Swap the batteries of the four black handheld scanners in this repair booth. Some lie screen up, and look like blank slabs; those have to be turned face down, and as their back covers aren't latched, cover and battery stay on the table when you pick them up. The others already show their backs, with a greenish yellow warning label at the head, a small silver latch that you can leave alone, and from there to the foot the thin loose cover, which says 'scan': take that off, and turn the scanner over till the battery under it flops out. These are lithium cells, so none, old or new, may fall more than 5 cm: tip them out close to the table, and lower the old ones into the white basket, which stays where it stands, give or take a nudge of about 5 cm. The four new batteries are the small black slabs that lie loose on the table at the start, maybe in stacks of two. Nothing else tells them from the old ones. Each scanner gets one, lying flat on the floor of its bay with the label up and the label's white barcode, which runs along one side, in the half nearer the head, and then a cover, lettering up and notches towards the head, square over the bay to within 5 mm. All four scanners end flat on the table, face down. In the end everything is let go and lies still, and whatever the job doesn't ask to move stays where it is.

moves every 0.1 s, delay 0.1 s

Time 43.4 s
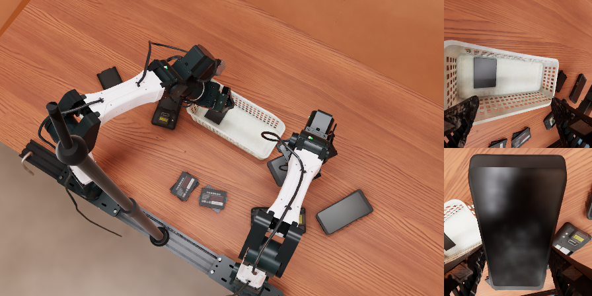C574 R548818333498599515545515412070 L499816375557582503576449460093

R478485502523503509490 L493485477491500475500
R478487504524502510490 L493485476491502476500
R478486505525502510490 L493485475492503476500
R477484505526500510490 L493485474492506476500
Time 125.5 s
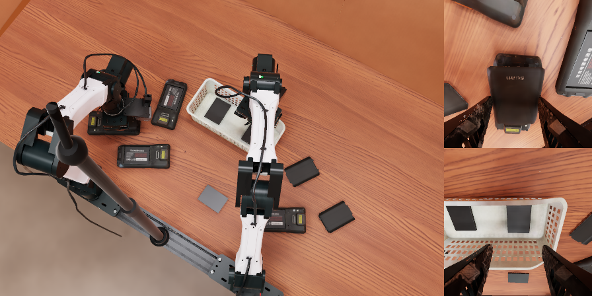C574 R524823363499600500585500447059 L427839370499600500503500400059

L496503502501505500500
L497504502501503500490
L497504501
L497505501500501500504
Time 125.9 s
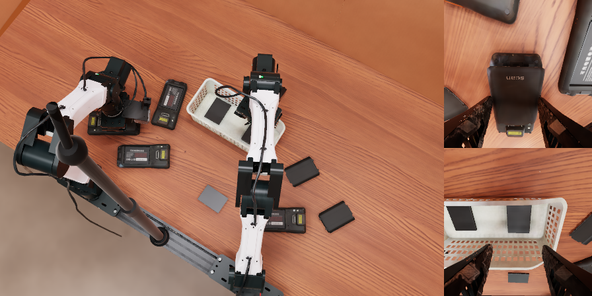C574 R524823363499600500585501447059 L427841370499600500498500400059

L497505502
L497506502500500500490
L497505501
L498503502500500500504
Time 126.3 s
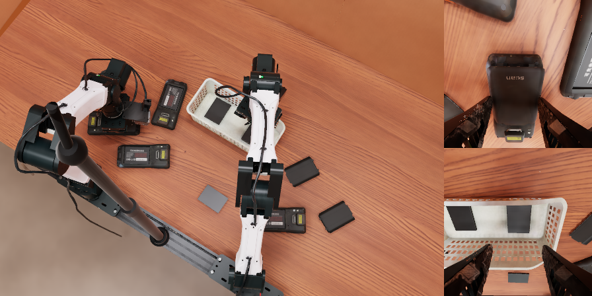C574 R524823363499600500585501447059 L427843370499600500498499400059

L498500502
L498499502501500500490
L498499502
L498499502501500500504
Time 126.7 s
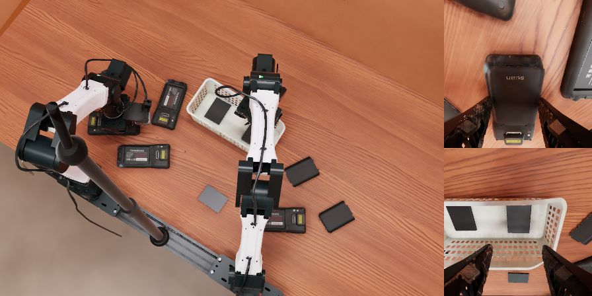C574 R524823363499600500585500447059 L427844370499600499498499400059

L498499502
L499498502501501500490
L499498502
L499498502501501500504
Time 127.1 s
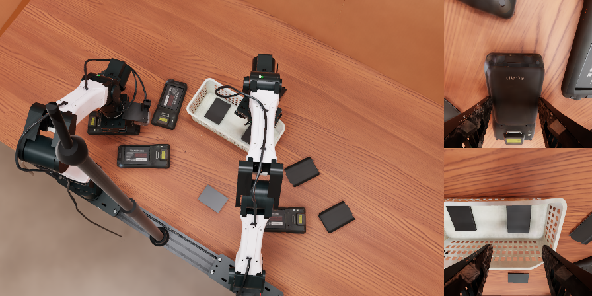C574 R524823363499600500585500447059 L426844370499600499498499400059

L500499502
L500499501501500500490
hold
L500499501501500500504
